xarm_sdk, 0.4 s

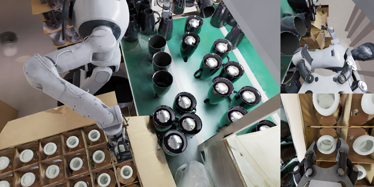R 49 -668 225, 11 -41 -91, -97 -24 0, 62. L 372 129 384, -17 -99 1, 0 1 100, 104. Camera 129 -823 1147, 4 45 -89, 100 -8 0
right.set_servo_cartesian([48.9, -668.2, 224.7, -179.7, -25.0, -76.0])
right.set_gripper_position(436)
left.set_servo_cartesian([371.9, 129.0, 383.8, 89.7, -0.2, -9.6])
left.set_gripper_position(730)

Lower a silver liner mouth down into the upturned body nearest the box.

right.set_servo_cartesian([48.9, -667.4, 237.5, -179.7, -24.9, -76.0])
right.set_gripper_position(150)
left.set_servo_cartesian([371.9, 123.9, 383.8, 89.7, -0.2, -9.6])
left.set_gripper_position(850)
